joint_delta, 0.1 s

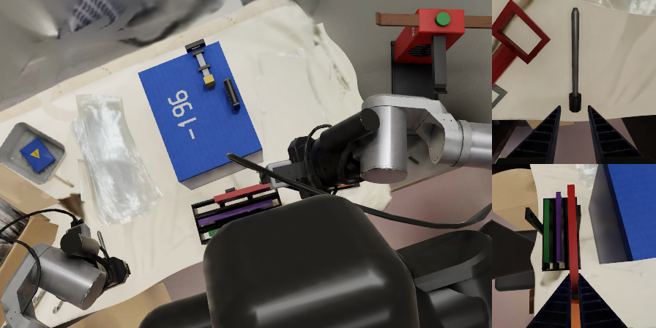R joints -30 -68 42 -137 -70 63 -113, 229 -97 135, 2 54 -84, 100 -4 0, 11. L joints 6 61 -25 -127 45 82 43, 148 302 3, -5 0 -100, 7 -100 0, 39. Camera 125 9 1110, 16 -5 -99, -30 -95 0

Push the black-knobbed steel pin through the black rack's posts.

R477561534515549526532489 L491488487522495495512499
